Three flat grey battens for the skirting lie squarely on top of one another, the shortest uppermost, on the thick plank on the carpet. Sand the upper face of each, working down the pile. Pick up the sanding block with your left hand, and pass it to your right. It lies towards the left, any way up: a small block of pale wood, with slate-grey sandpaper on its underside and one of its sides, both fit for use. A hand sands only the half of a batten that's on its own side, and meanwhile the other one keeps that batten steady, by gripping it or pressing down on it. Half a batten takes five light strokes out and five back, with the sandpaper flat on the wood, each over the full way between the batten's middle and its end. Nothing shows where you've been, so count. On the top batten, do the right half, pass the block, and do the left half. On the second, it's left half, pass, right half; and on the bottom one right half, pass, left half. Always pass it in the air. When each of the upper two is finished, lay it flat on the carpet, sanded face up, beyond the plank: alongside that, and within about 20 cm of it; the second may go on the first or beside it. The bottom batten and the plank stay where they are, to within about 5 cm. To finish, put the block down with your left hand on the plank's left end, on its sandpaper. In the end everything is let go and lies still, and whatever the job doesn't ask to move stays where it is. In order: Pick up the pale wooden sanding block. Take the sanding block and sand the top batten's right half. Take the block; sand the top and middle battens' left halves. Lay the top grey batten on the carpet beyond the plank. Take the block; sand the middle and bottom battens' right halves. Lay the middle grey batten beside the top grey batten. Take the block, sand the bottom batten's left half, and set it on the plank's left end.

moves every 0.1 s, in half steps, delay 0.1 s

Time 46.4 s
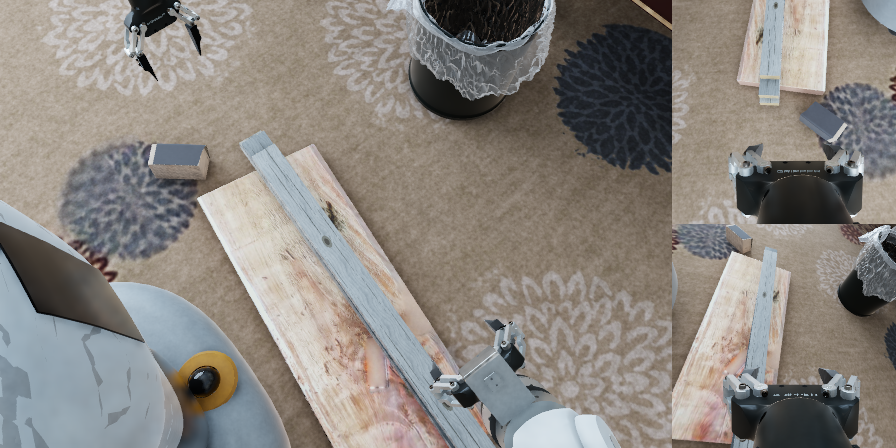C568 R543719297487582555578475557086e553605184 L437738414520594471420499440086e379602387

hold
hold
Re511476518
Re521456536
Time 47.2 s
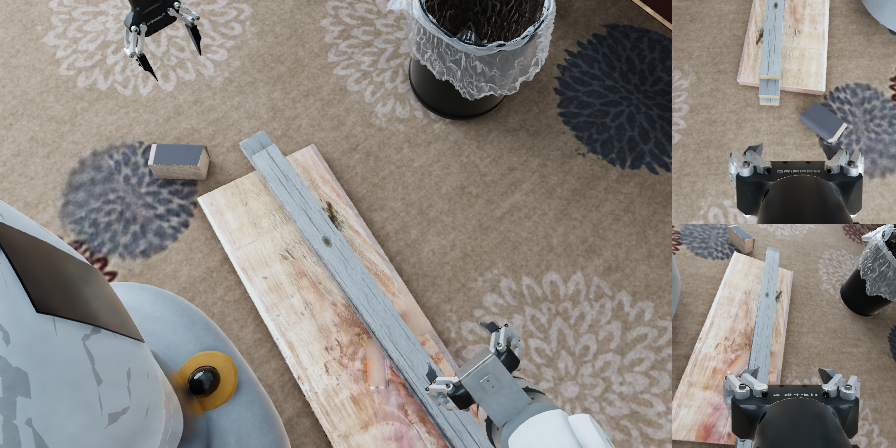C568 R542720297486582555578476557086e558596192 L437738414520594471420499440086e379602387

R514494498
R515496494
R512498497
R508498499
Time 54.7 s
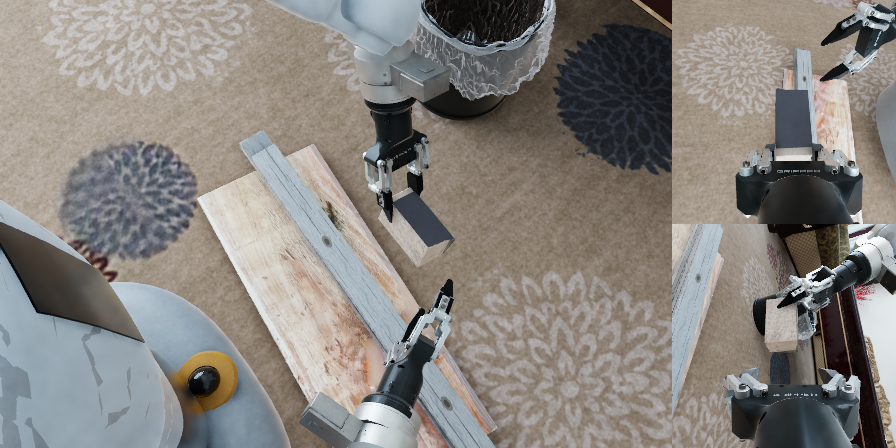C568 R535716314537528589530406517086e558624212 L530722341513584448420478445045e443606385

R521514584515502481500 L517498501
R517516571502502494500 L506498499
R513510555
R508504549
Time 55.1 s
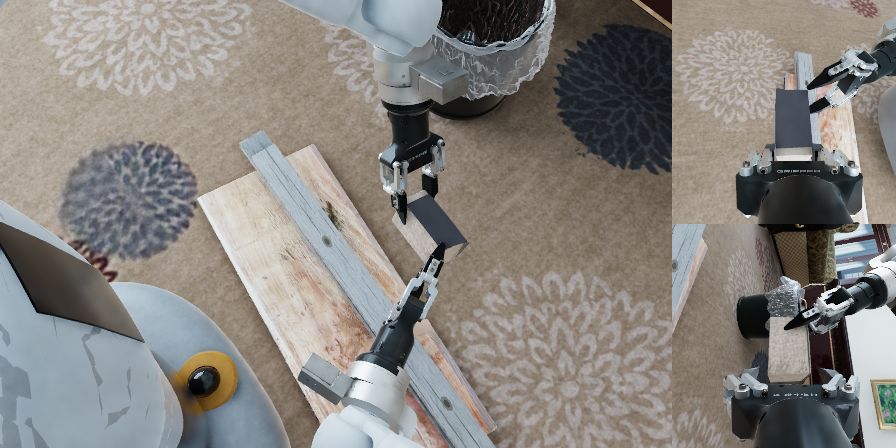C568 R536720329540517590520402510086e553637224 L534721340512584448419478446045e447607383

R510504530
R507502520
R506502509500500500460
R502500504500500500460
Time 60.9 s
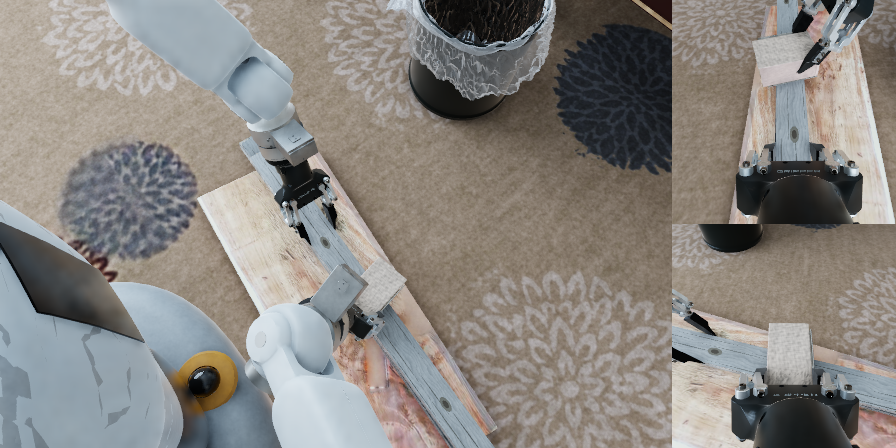C568 R516757322535585540574501432058e528665213 L499764347527586457417499445048e426623387

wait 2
R498504499
R498506499
R500506497
R498506496
R498506496
R498506496
R498506496
R498506496
R499506494
R499506494
R498506496
R498506496
R499506494
R499506494
R498506496
R498506496
R499498494
R499490494
R498490496
R502492501
R502494501
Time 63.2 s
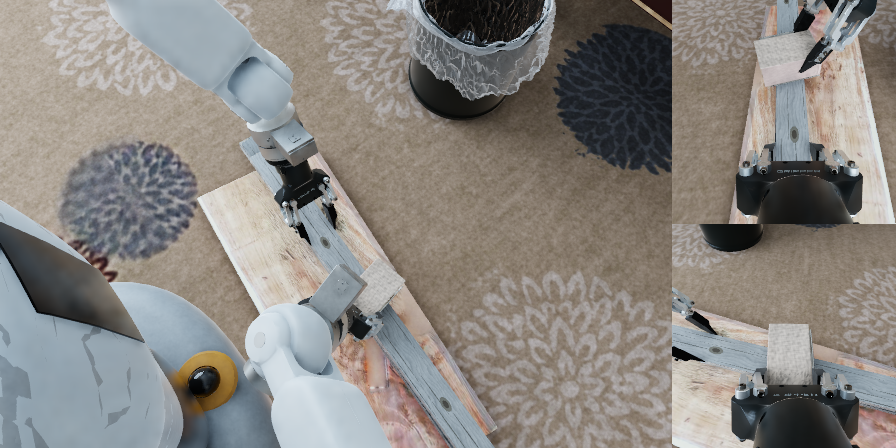C568 R516756321534585539574501432058e528665213 L499764347527586457417499445048e426623387

R503496502
R503496502
R504496501
R504496501
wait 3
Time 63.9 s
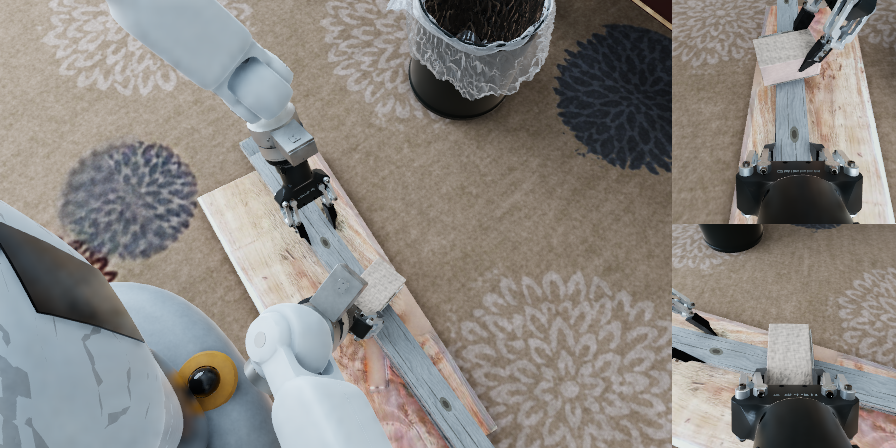C568 R516756321535585539574501432058e528665213 L499764347527586457417499445048e426623387

hold
R500506500500500500490
R500510500
R512510481498508499490
R521508463496514499490
R545508431496524499490
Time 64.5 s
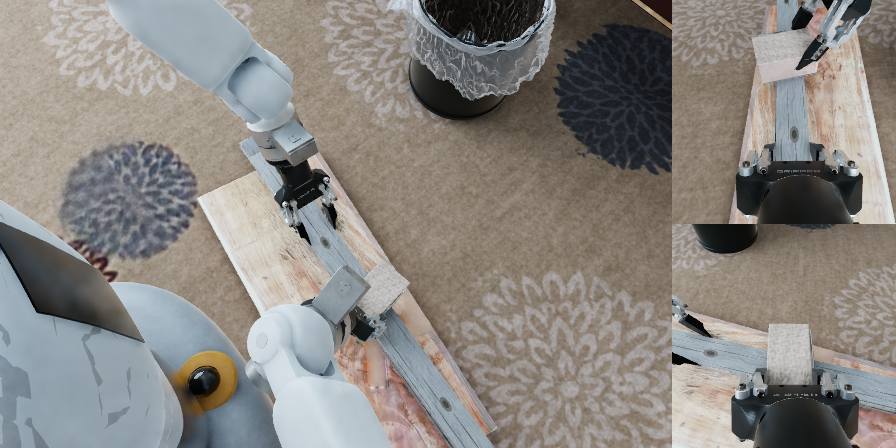C568 R518756319536585538571501430058e528664211 L499764347527586457417499445048e426623387

R565506408498532499490
R572506396500530500490
R569504396499528502490
R572504396497524500490
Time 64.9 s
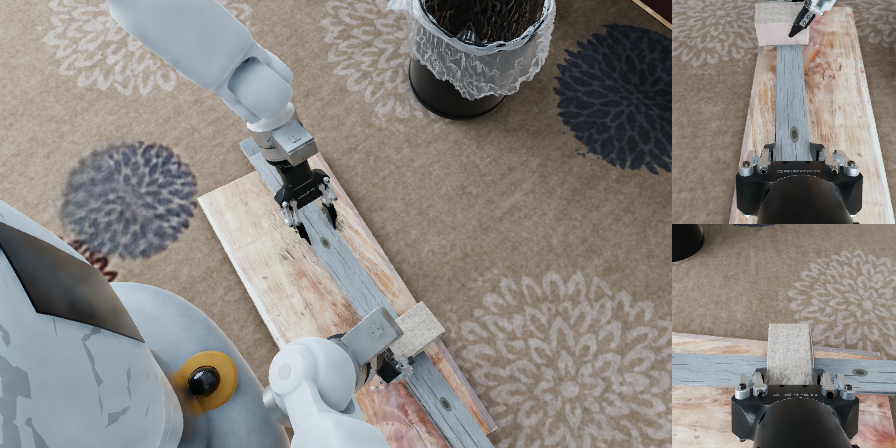C568 R532757302544585529555500417058e529660200 L499764347527586457417499445048e426623387

R570504398497520500490e522450439
R570504395499514502490e524442435
R571504393498510499490
R569504389498508499490
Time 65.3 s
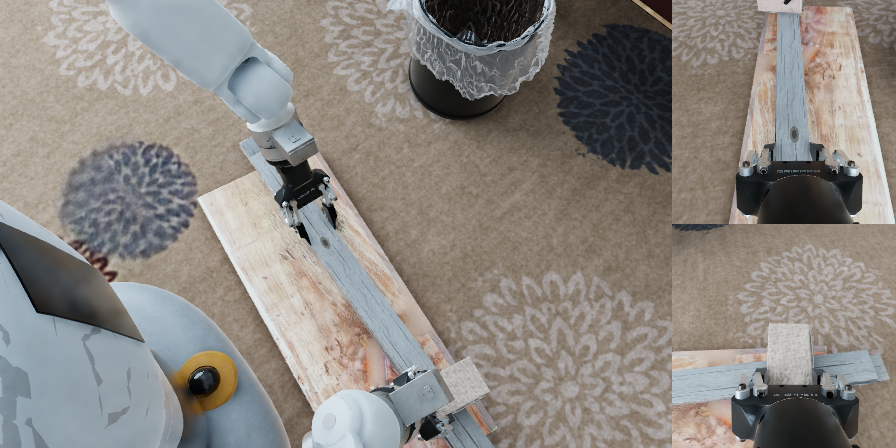C568 R548757282547585523544500410058e533650187 L499764347527586457417499445048e426623387

R564504390
R551504410500502503490
R535504434
R515502467
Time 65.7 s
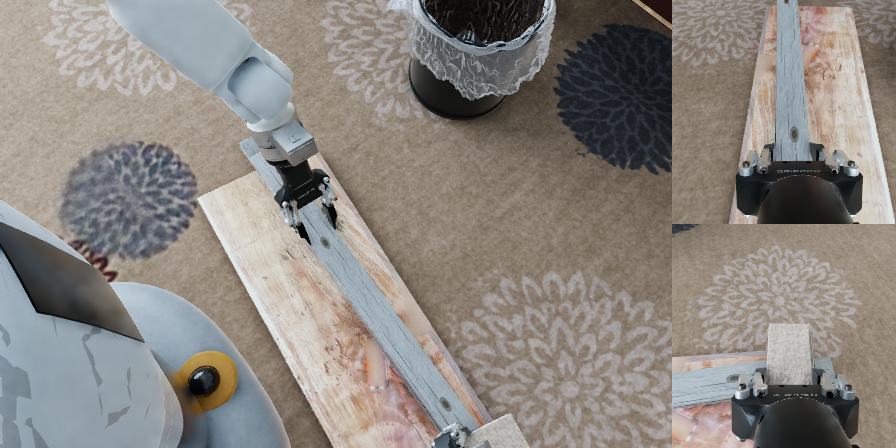C568 R560757263547586523542501409058e535638175 L499764347527586457417499445048e426623387

R505500484
R497504498
R497508498
R497508498
R497506498
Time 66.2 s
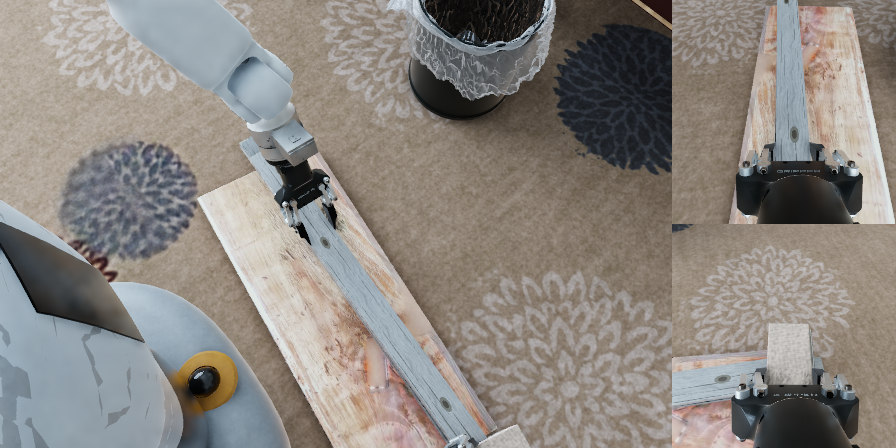C568 R561757260547586522541501409058e535636173 L499764347527586457417499445048e426623387

R497506498
R497506498
R497506498
R497506498
R497506498
R497506498
R497506498
R497506498
R497506498
R497506498
R497506498
R495498496
R495490496
R497490498
R500496500
hold
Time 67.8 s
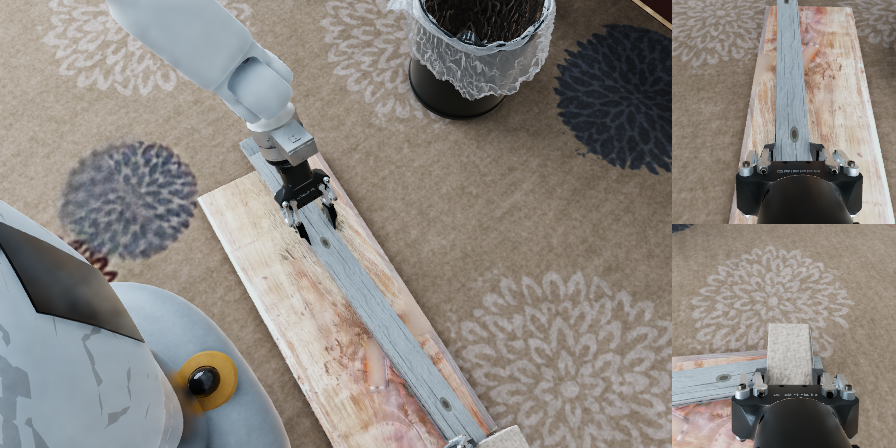C568 R561756260546586522542501409058e535635173 L499764347527586457417499445048e426623387

hold
R501504498502500501504
R500510500
R488510506503496500500
R472508517503492500500
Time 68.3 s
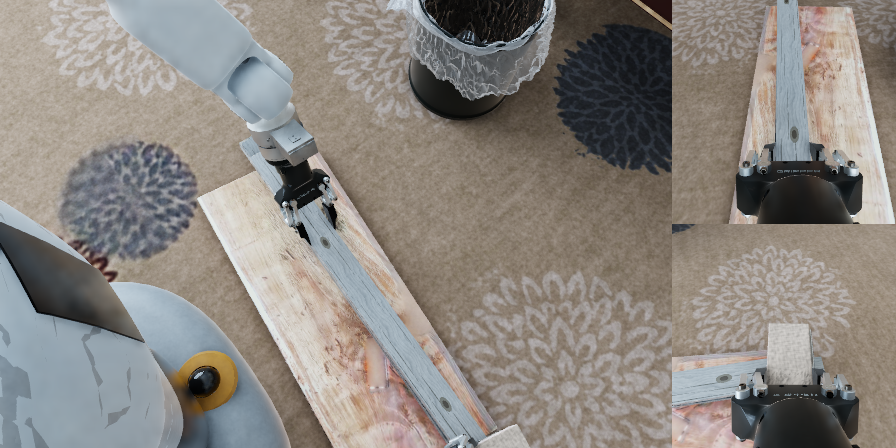C568 R561756261546586524542502409058e535636173 L499764347527586457417499445048e426623387

R449506541499482502500
R434504563499474502500
R422504586502470504500
R426504587502470501500
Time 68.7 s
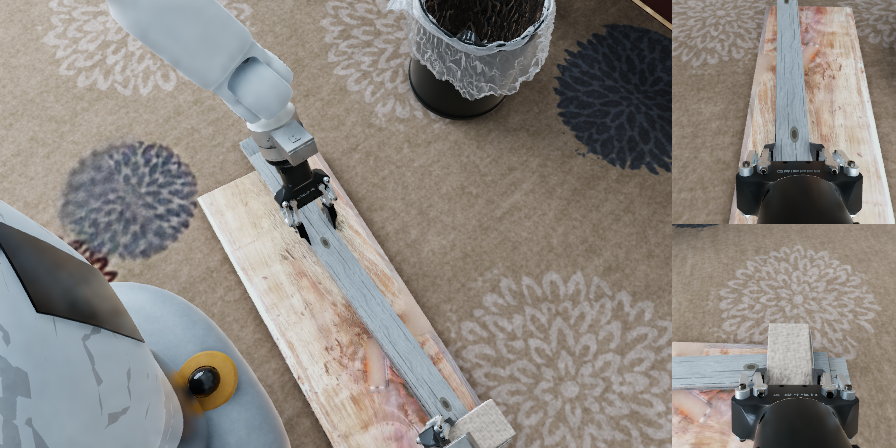C568 R552757270543585530554502416058e535640176 L499764347527586457417499445048e426623387

R423504592502474501500
R424504590500478503500
R424504593500480503500e509540567
R431504591500484500500e507540573
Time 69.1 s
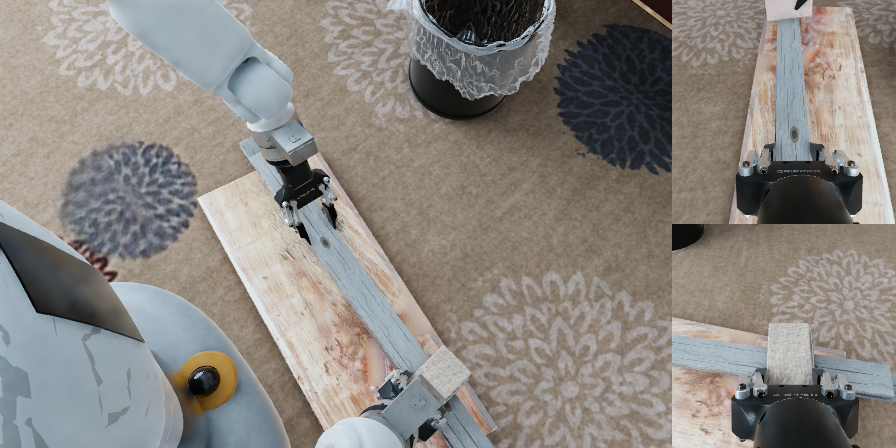C568 R538757289537585537568503427058e535648186 L499764347527586457417499445048e426623387

R434502590500488500500
R431504591500490500500
R434504590500494500500
R433504592
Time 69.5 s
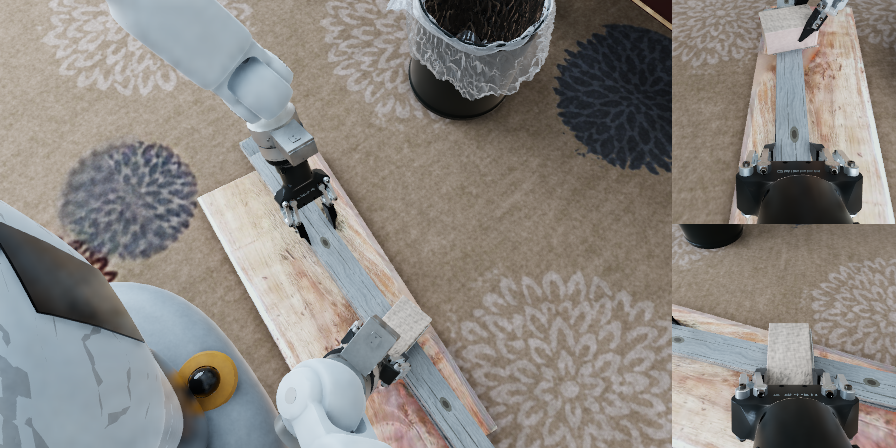C568 R524757308534585540574503432058e534657201 L499764347527586457417499445048e426623387

R442504569
R452504549497502500500
R493504500494508498500
R514504468494512498500e502496494
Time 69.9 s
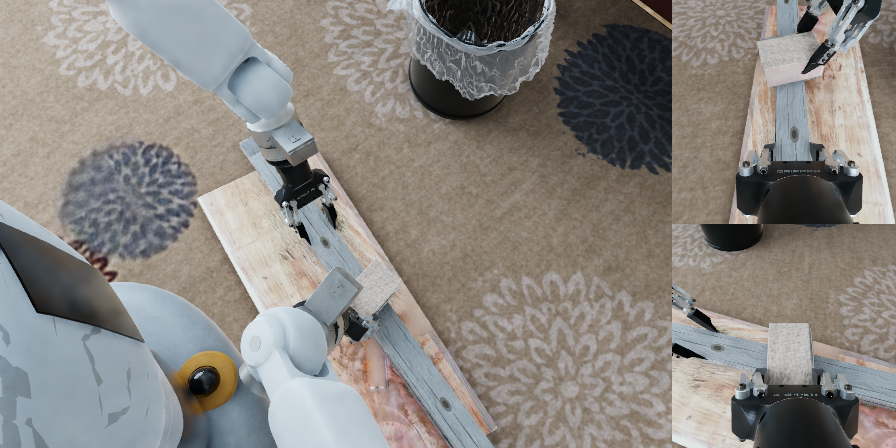C568 R514757321535585539573502432058e529664213 L499764347527586457417499445048e426623387

R553504427497524498500
R573504407498532499500
R584504396498534499500
R580504398497530500500
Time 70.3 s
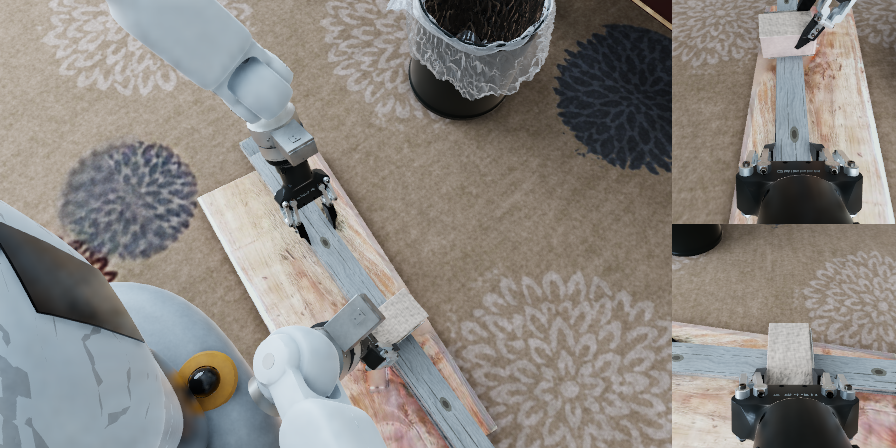C568 R526757307542585531559500419058e530661205 L499764347527586457417499445048e426623387

R580504398497524500500
R583504397500520500500
R580504392500516500500e524438433
R576504387497512500500e524432435
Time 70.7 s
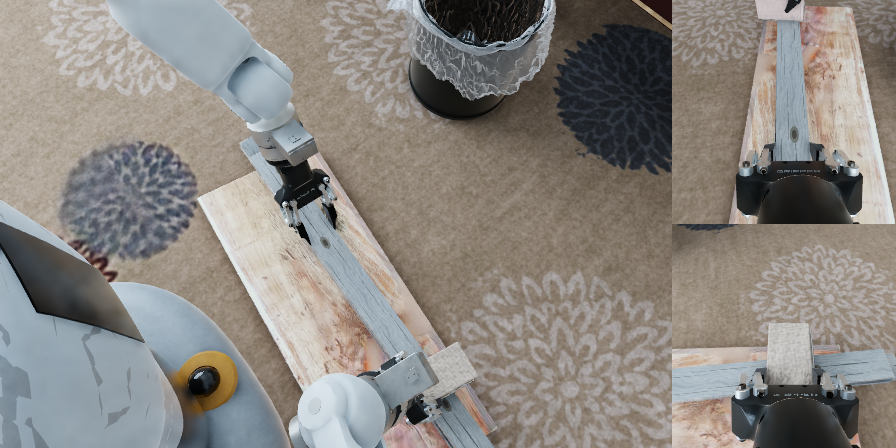C568 R543757287546585524545501411058e533652191 L499764347527586457417499445048e426623387

R573502387497506500500
R573502385
R553502407500502500500
R536502432502502501500
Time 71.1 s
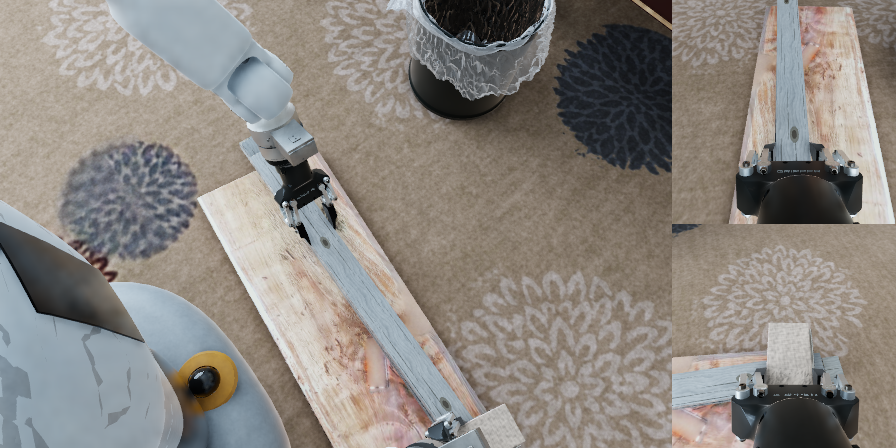C568 R558757265547585522541501409058e536639178 L499764347527586457417499445048e426623387

R500502477503496502500
R479502504502490501500
R449502544502480501500
R436502564500474500500
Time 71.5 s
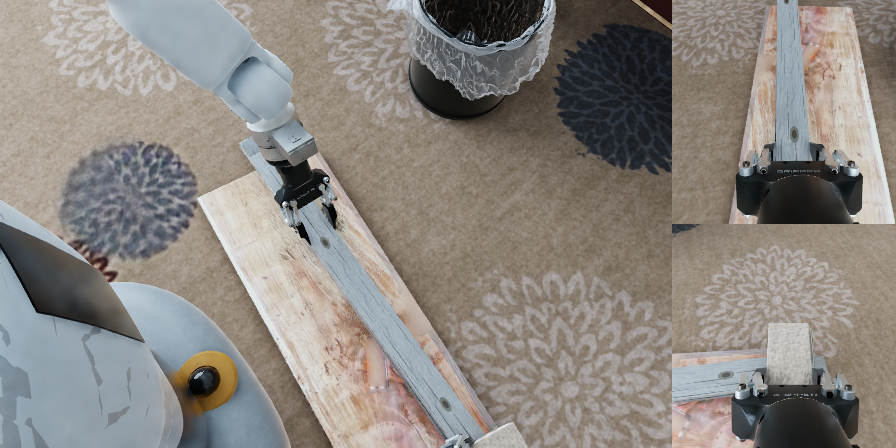C568 R559757262546585525546502411058e536635175 L499764347527586457417499445048e426623387

R427502585502472501500
R427502590500472503500e515530549
R426502594500472503500e515534557
R425502596502474501500
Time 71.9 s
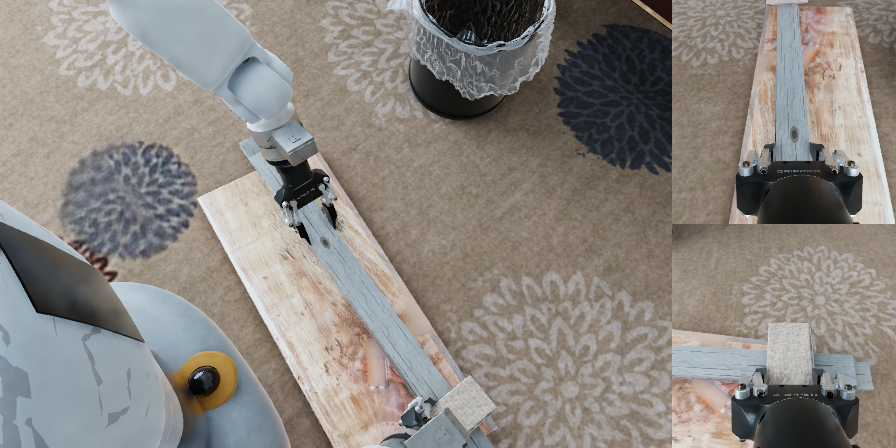C568 R546757279540585533562502421058e538641182 L499764347527586457417499445048e426623387

R429502594502480501500
R433502592500484500500
R431504594500488500500
R431504594500492500500
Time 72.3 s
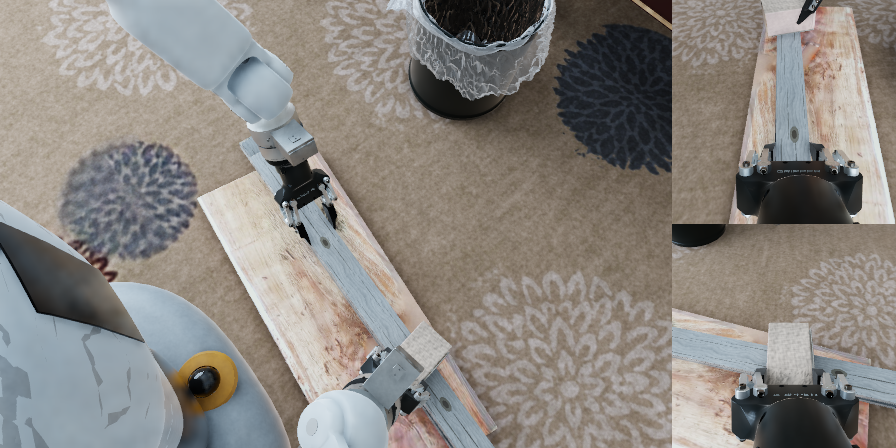C568 R531757298535585539572502431058e537650195 L499764347527586457417499445048e426623387

R431502594
R430504592e483542592
R441504571e483532578
R454502550
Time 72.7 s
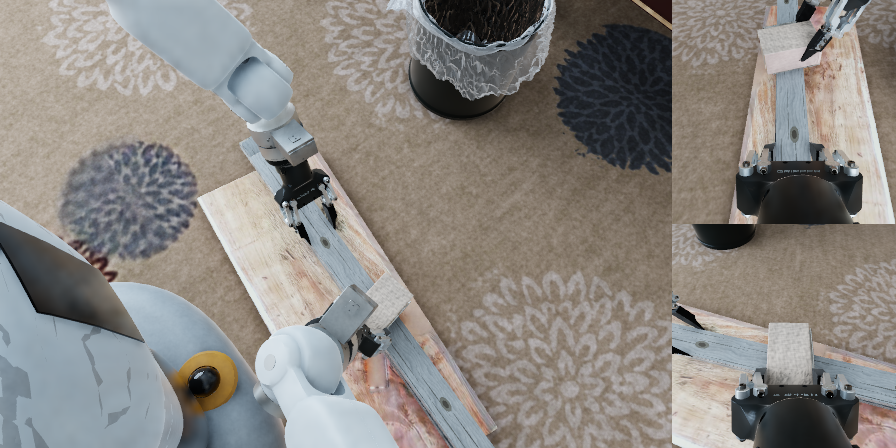C568 R517757317534585540574503432058e534660211 L499764347527586457417499445048e426623387

R492504501495506496500
R517504468495512496500
R550504430496524499500
R573504407497534500500
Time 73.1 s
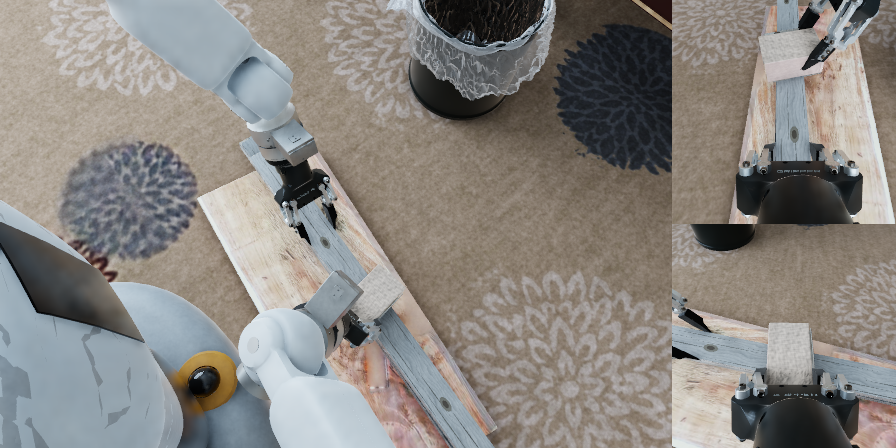C568 R517757317538585536569500428058e532662214 L499764347527586457417499445048e426623387

R584504400498534499500
R579504399500530500500
R579504399499524502500
R580504398497520500500e521450436
